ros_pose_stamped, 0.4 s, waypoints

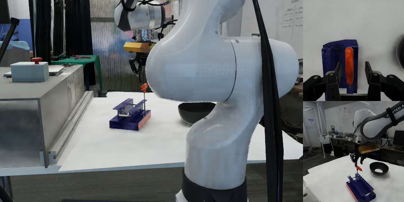R 663 171 171, 11 -3 -99, -20 -98 1, 46. Camera -444 99 358, 97 4 -25, 4 -100 0
pose: {position: {x: 0.6633, y: 0.1712, z: 0.1706}, orientation: {x: 0.993, y: -0.100, z: 0.059, w: 0.008}}
gripper: {position: 0.0463}

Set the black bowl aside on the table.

pose: {position: {x: 0.6359, y: 0.0409, z: 0.1128}, orientation: {x: 0.992, y: -0.090, z: -0.010, w: 0.088}}
gripper: {position: 0.0461}
